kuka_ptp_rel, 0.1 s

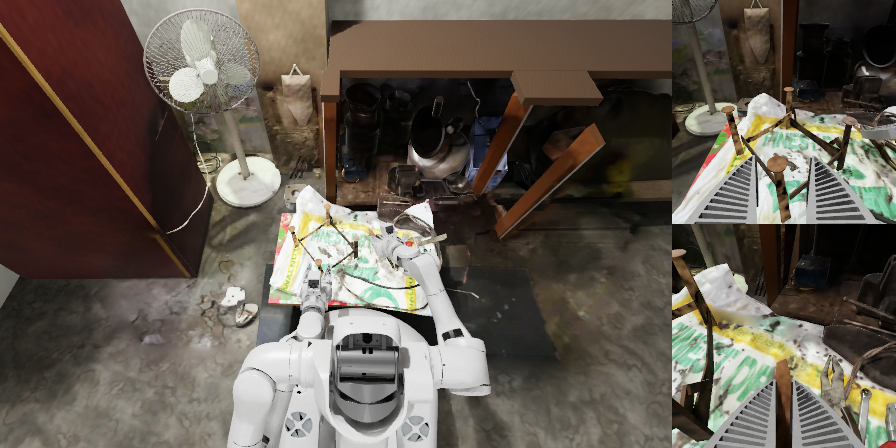R joints -40 -17 -17 -118 33 -73 -14, 612 -77 69, 69 27 -67, 37 -93 0, 14. L joints 92 14 22 -167 -12 58 35, 405 138 193, 89 0 -46, -1 -100 0, 56. Camera -186 40 1323, 57 3 -82, 3 -100 -2

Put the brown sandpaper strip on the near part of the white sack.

R: PTP_REL {A1 -1.38, A2 1.02, A3 0.29, A4 -1.83, A5 0.06, A6 -0.86, A7 -1.97}
R: GRIP(8.8)
L: GRIP(56.1)
